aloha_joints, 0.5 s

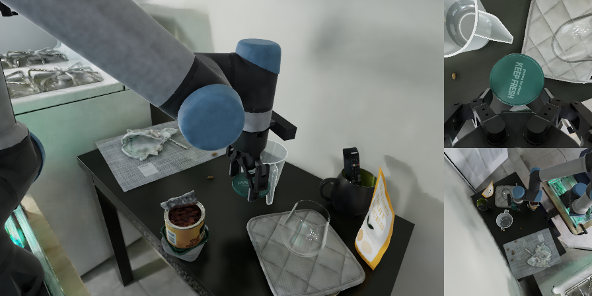R joints -215 -82 121 -130 -90 -14, 456 -156 129, -1 0 -100, -36 -93 0, 82. Camera 100 -421 503, 61 58 -54, 71 -71 5
[-3.752, -1.423, 2.117, -2.260, -1.573, -0.239, 0.96]

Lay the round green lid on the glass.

[-3.994, -1.448, 2.013, -2.137, -1.572, -0.480, 0.86]
